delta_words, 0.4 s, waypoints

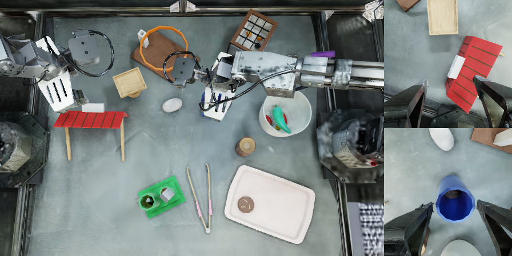R 64 728 234, -19 98 5, 26 0 97, 57. L -248 664 238, 24 97 10, 39 0 -92, 64. Camera 845, 2 98 21, 100 -2 0

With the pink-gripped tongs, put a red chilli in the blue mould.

R up 19 near 9 tipaway 1 cw 2 tipleft 1 open 1 L right 0 tipaway 0 open 1
